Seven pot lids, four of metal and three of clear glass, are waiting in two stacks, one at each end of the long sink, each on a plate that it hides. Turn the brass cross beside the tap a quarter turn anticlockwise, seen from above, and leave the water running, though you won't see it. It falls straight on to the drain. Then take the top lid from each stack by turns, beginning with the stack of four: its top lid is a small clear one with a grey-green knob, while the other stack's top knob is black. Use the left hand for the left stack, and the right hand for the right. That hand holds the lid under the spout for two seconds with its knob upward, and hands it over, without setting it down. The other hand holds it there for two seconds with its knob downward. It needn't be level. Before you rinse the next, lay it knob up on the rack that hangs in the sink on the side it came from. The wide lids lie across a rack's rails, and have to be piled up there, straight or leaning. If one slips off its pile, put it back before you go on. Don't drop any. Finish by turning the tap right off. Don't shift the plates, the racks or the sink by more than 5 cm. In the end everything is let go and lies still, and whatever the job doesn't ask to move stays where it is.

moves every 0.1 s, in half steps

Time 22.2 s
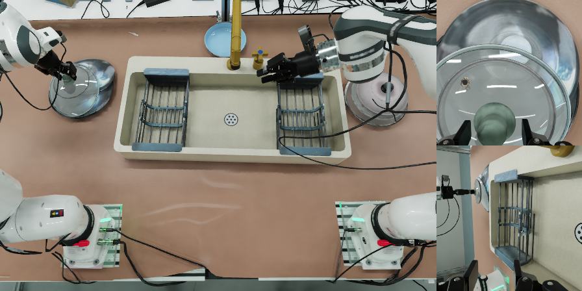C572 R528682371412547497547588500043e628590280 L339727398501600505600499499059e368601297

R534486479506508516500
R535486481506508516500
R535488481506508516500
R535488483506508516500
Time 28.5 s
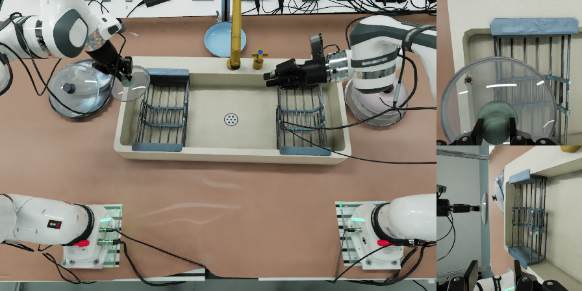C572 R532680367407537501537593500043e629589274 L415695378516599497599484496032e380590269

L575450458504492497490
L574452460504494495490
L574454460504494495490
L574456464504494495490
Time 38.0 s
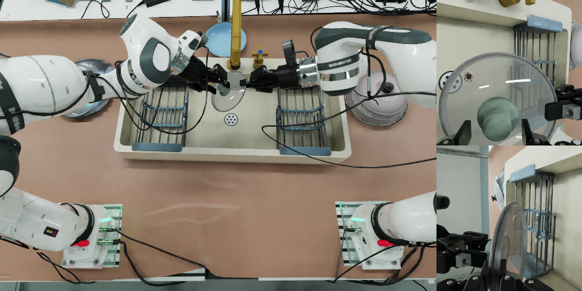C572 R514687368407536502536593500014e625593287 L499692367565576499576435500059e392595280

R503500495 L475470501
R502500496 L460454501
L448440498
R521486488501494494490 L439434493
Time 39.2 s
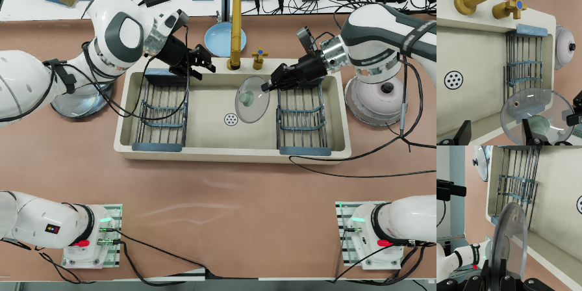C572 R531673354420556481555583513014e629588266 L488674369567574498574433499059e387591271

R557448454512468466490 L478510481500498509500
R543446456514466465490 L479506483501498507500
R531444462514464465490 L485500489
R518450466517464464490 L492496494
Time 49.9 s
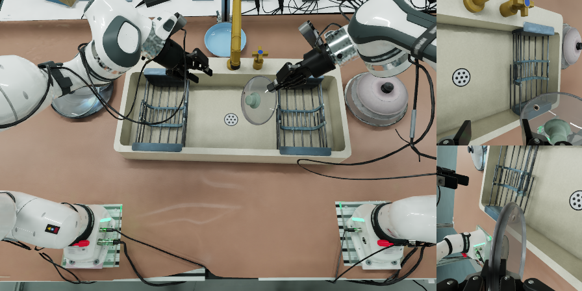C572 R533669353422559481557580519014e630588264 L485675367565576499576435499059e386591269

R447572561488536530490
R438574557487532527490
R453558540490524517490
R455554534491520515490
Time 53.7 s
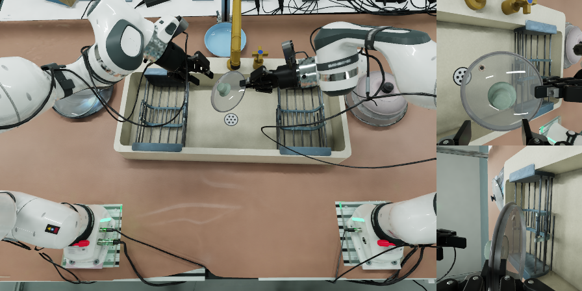C572 R513688368407537501537593500014e625593287 L486678366564577499577436499059e387591269

R502498496 L557552507
R502498496 L557552509499500502500
R502498496 L554546512
R503498495 L553540514
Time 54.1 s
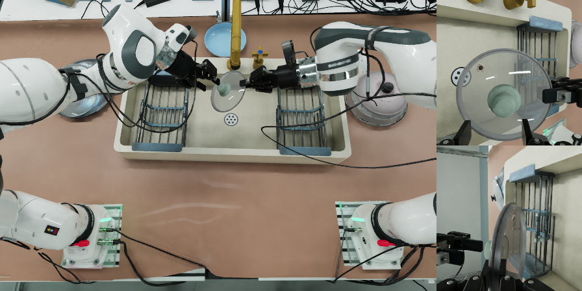C572 R513687368407537502537593500014e625593287 L491685365563578499578437499059e389592273

R503498495 L548528516
R503500495 L546524515
R502500496 L545520517
L545520517500500500500
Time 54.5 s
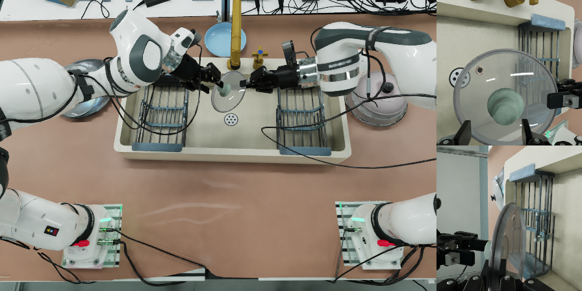C572 R514687367407537502537593501014e625593286 L494689365563578499578437499059e390593276

L545520517
L543520516
L543522516
L543522516
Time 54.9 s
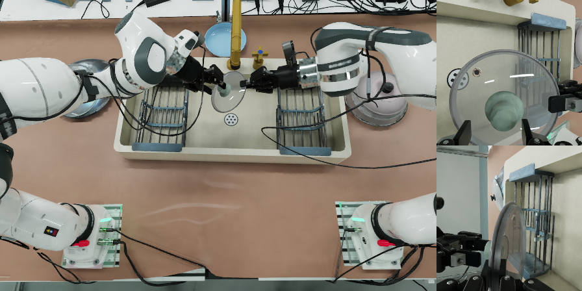C572 R514687367407537502537593501014e625593286 L496691365562578499578438498059e391594278

L540518514
L535512514
L533508515
L530506516
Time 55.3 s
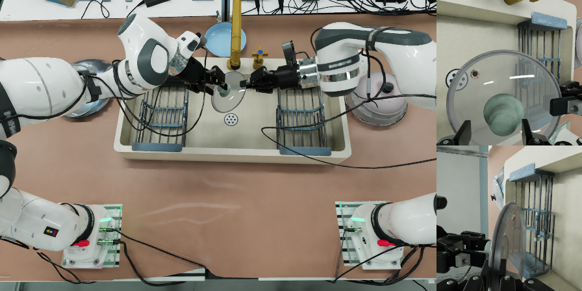C572 R514687367407537501537593501014e625593286 L497692365562578498578438498059e392594279

L529506514
L529506514
L527508513
L520506509
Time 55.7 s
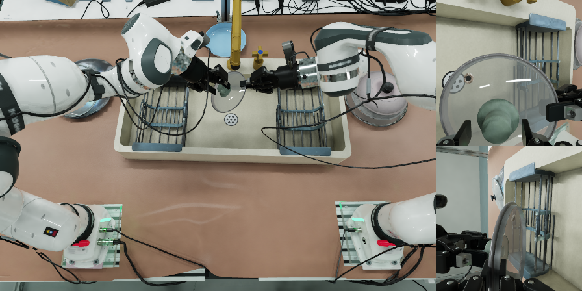C572 R514687367407537501537593500014e625593286 L500692366563578499578437499059e392595281

L510504507
hold
L498498499
L495496497
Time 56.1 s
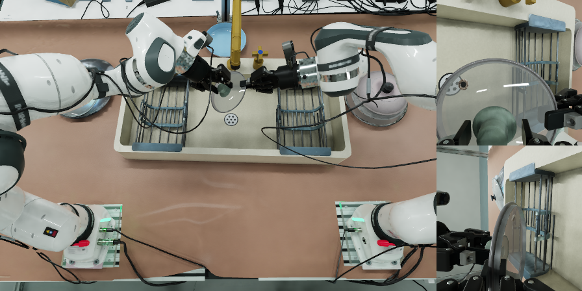C572 R514687367407537501537593500014e625593286 L501693367563578498578437499059e393596283

L493496497
L494496495
L494496495
L494496495
L494496495
L494496495
L494498495
L494500495
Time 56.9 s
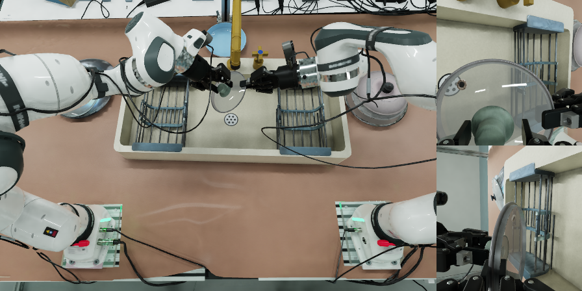C572 R514687367407537501537593500014e625593286 L501692368563578499578437499059e393596282

L494504495
L494504495
L495504496
L496502498
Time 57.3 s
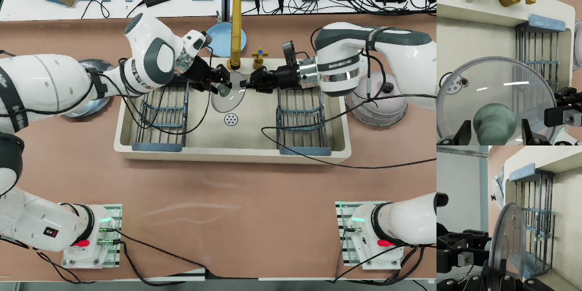C572 R514687367407537501537593500014e625593286 L501693367563578499578437499059e393595282

hold
hold
hold
L499500502499500502460
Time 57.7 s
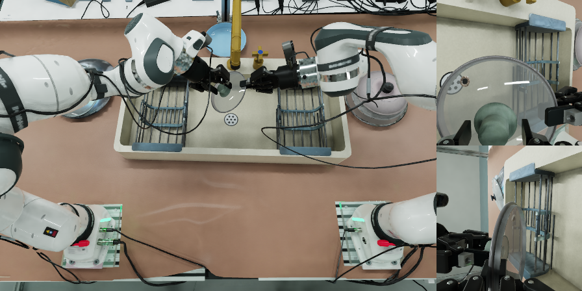C572 R514687367407537501537593500014e625593286 L500693367563578499578437499058e393595282

L499500502499500502460
L499500502499500502460
L502498501498500499460
R496498498 L504500500498500499466
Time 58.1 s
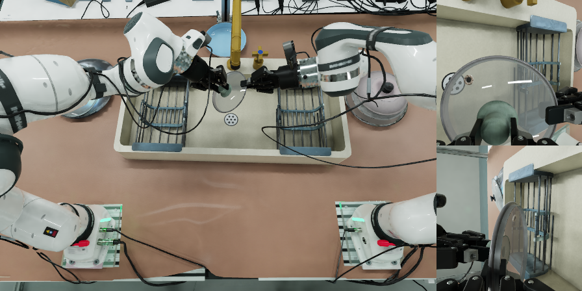C572 R514688367407537502537593500014e625593286 L500692367562579499579438499034e393595281

R496498498 L505500498498500499467
R496498498 L505500498498500499467
R496498498 L505500498498500499467
R496498498 L505500498
R496498498 L505500498
R496498498 L505500498
R496498498 L505500498
R496498498 L505500498
R496498498 L505500498
R496498498500500500529 L505500498
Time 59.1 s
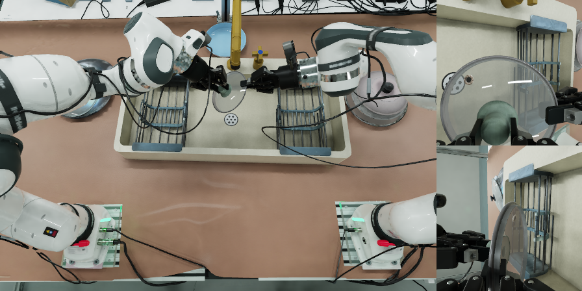C572 R514688367407537502537593500014e625593286 L500692367562579499579438499034e393595281

R496498498500500500529 L505500498
R496498498500500500529 L507500499
R501502503500500500518 L505500503
R507508503499502497505 L506500505503500499469
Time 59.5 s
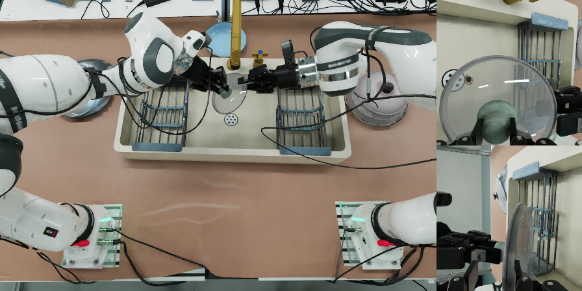C572 R512686366407536501536593501043e625593286 L500692366562579498579438500032e393595281

R511512505 L506498507503500499469
R511512505 L506498507503500499469
R511512505 L506498507
R511512505 L506498507
R510512502 L504498506
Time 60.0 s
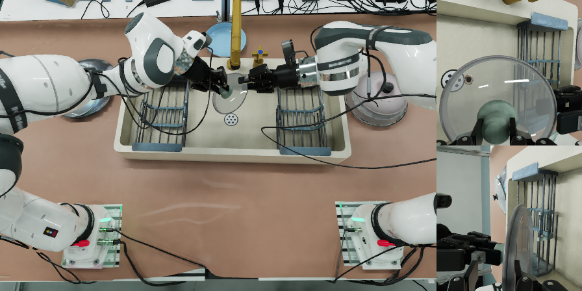C572 R513686367407536501536593500043e625593286 L500693366562579498579438500032e393595282

R506510501 L501498507
R505510498 L499498506
R530496497 L499498506
R555484495 L498498504
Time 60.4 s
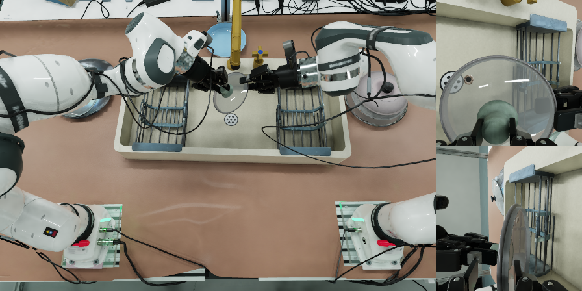C572 R515687368407537502537593499043e625592285 L501692367562578499578438500032e393595282

R580472494
R595460487
R603460484502496496500 L468492503499502511490
R602464482501496494500 L439482502500502522490
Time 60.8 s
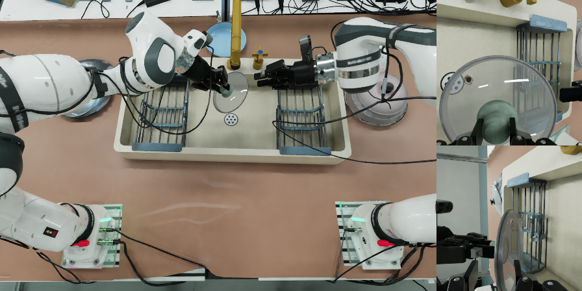C572 R528684370407537503537593499043e628591280 L500693367561580499579439499032e393595282

R602474482501496489500 L412474503501500531490
R599482483500496487500 L394462499498498537490
R599492487500494482524 L386456493497496539490
R598500489499494479524 L383456489499496539490
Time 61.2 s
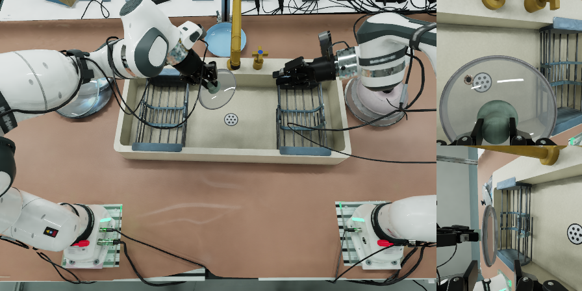C572 R542683370410544503544590499050e631589273 L488689369547588499588453497032e391594279

R596506492500496478523 L382468488499496539490
R595510496498496477510 L382478488499496539490
R593512495498496477500 L382494488498496537490
R595512496499496475500 L381504490497494534490
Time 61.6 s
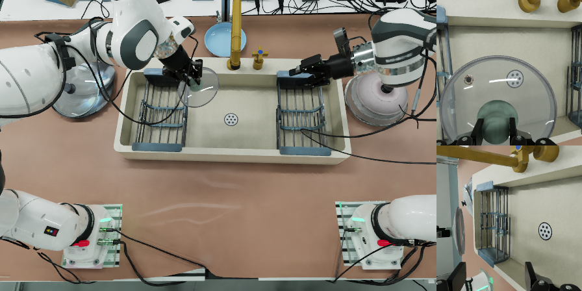C572 R557685372417555503555583499067e633588270 L473687369530595499595470497032e388592274

R595510496499496475500 L383516491499494530490
R595510496499496475500 L382524488499494530490
R595510496499494475500 L379530485499496530490
R594510498499494475500 L377532479499496530490
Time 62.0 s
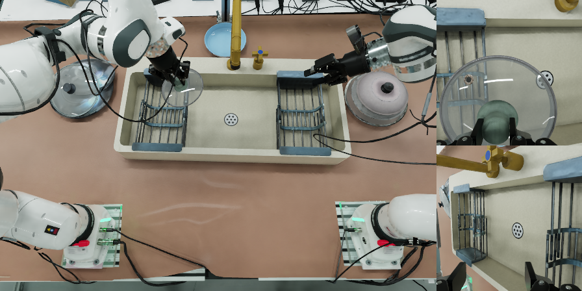C572 R571689374425566503566575499067e634588268 L460691371518598499598482497032e387592274

R594510498499496475500 L378532478502494529490
R594508502499496475500 L380534477502494529490
R593508504499496475500 L392546476501494527490
R593508504499496475500 L401560475500496524490
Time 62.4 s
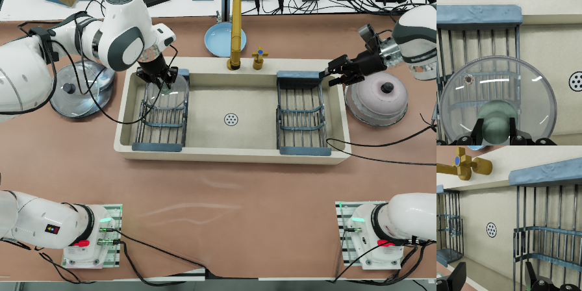C572 R586692375434575503575566498067e635588267 L447697371506600499600494497032e386592273

R591506508499496475500 L424574478500496518490
R592506510499496475500 L445586481503496512490
R594506511499496475500 L463596485503496508490
R593506513499496475500 L473604487501496507490
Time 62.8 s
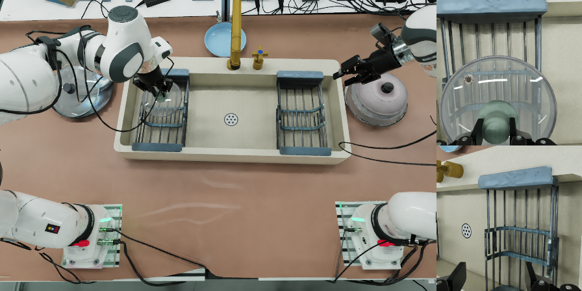C572 R600695376444583502583556498067e635588267 L441709369502600499600498497032e386592275

R593508513497496474500 L476604489501496507490
R594510516497496474500 L479602492502496505490
R593512518497496474500 L482588491500496504490
R594514520497496474500 L483574490500496504490
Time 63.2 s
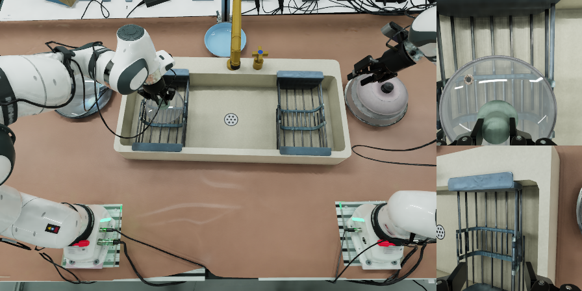C572 R614696377456590502590544498067e636588267 L441724369502600499600498497032e388595282

R595518523497496474500 L483560490502496505490
R596520526497496474500 L482550491502496505490
R596524530498496472500 L480546491502496505490
R598526531498496472500 L481546489502496505490
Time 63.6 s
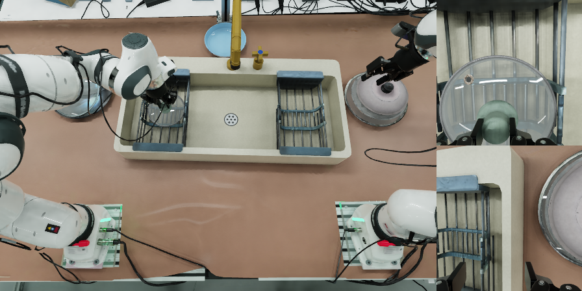C572 R628699379468595501595532498067e637588268 L441731370502600499600498498032e389597287

R597526533498498472500 L481550489502496505490
R597526533497498474500 L481550489502498505490
R598524531497498474500 L482552487
R600524532497496474500 L482550487500498504490
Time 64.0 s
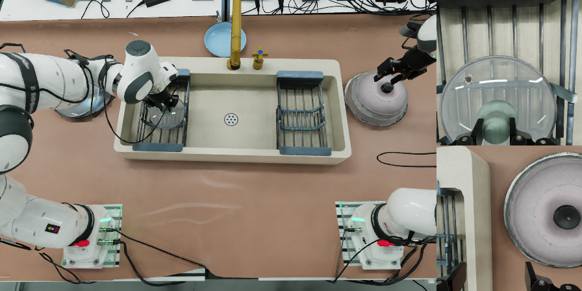C572 R642702381481598501598519498067e638588271 L441738370502600499600498497032e390598291

R570518529498496481500 L482536487500496504490
R564518528498496481500 L481522489502496505490
R561516526497496483500 L481510489502496505490
R561516525498496481500 L483504490502498505490
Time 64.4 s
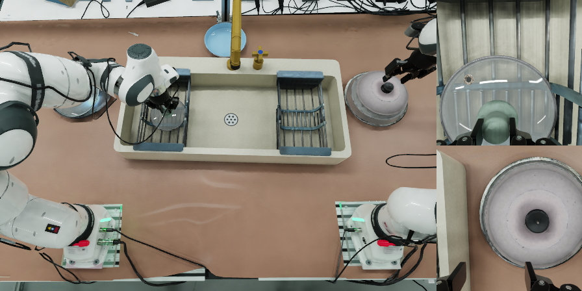C572 R652704382489599501599511498067e639589274 L441741369502600499600498498032e391600293

R547514522497498488500 L483504490502498505490
R543512522499498488500 L483504490502498505490
R539512521498498490500 L484504488502498505490
R539510521499496488500 L484506486
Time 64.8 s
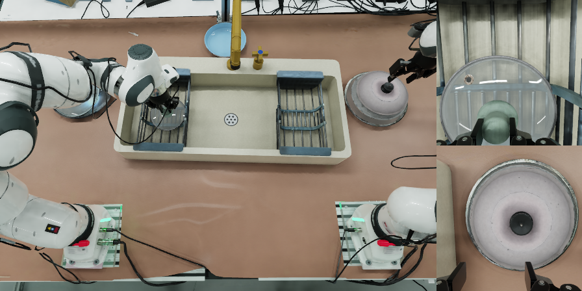C572 R657705383494600501600506498067e640589276 L440741370501600500600499498032e391600293

R536510522498496490500 L484506486
R533510520498496490500 L484506486
R530510521497496492500 L484506486
R531512519497498492500 L484506486
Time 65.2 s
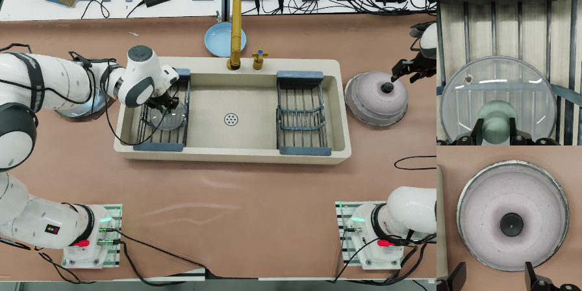C572 R660705384497600501600503498067e640589276 L440741370500600501600500499032e391599292

R531512519498498490500 L486506487
R526510519497498492500 L488506488
R520508518498496495500 L490506489
R514506518498496495500 L492506489
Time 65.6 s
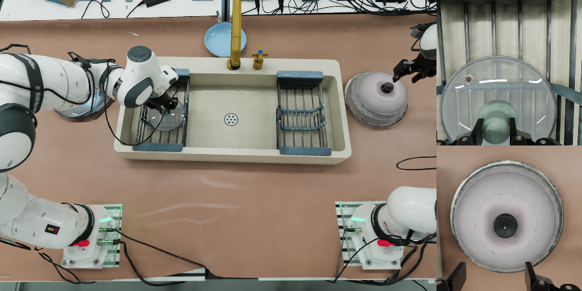C572 R662706384499600501600501497067e641589277 L439741369500600501600500499032e391599292

R514506518497496496500 L491506491
R512506517497496496500 L493506492
R512506517 L494506493
R511506514 L494506493
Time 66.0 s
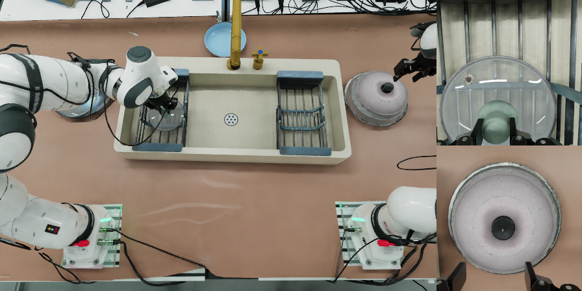C572 R663706385500600500600500498067e641589278 L439741369500600501600500499032e390599292

R506506510 L494506493
R503502504 L494506493
L494506493
R500496496 L494506493
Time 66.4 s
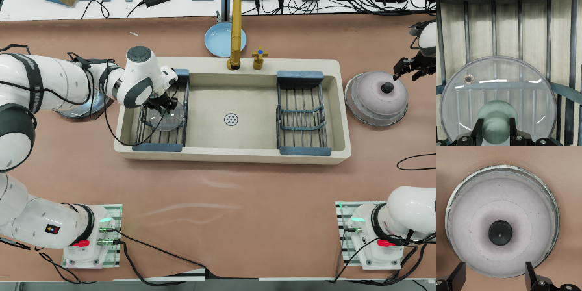C572 R664707387501600500600499499067e642590281 L439741369500600501600500499032e390599292

R499496493 L494506493
R499496493 L494506493
R499496493 L494506493
R498496495 L494506493
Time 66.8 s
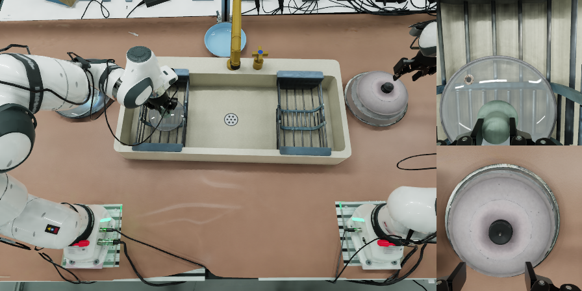C572 R664707387500600499600499499067e642590281 L439741369500600501600500499032e390599292

R498496495 L494506493
R500496496 L494506493
R500496496 L494506493
R499518502 L494506493497500501527
R499542506 L496506494497500501527
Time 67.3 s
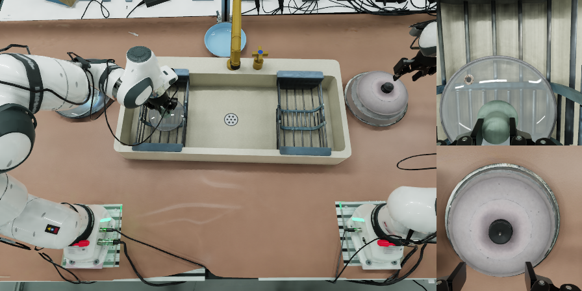C572 R664707387500600499600500499067e642590281 L439741369499600501600501499036e390599292

R501566512 L496506494497500501527
R502588519 L501504498497500501519
R501602525 L509468500498500499507
R501606527 L515434501
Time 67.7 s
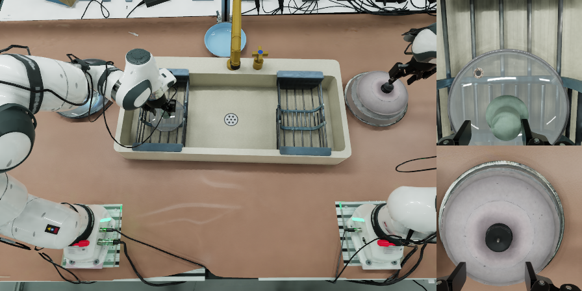C572 R664716388500600499600500499067e643592286 L436742366498600499600502499059e390598291

R500604529503500499500 L515406496
R500600529 L518382495
R498574523 L522398500503500495500
R496548518 L525402499503500493500
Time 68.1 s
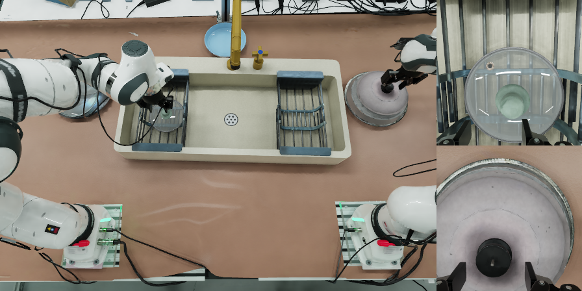C572 R665728390500600498600500500067e646595294 L435731365495600499600505500059e388595284

R495526515 L527414495502502492500
R495512515 L527424490500502491500
R495510515 L528442493500502491500
R497510512 L527446495500504491500
